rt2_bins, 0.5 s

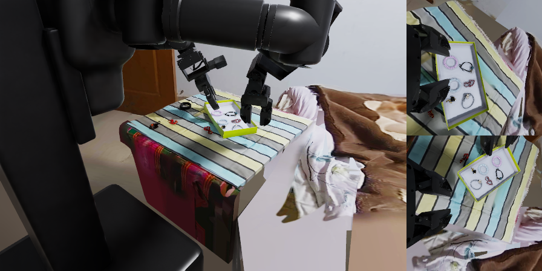R 440 -257 117, 32 12 -94, 34 -94 0, 34. L 540 1 75, 46 -20 -86, -67 -71 -19, 63. Camera -368 -674 622, 65 54 -54, 64 -77 0

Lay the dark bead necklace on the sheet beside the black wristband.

0 128 128 128 128 128 128 147 80 159 126 135 153 145 59
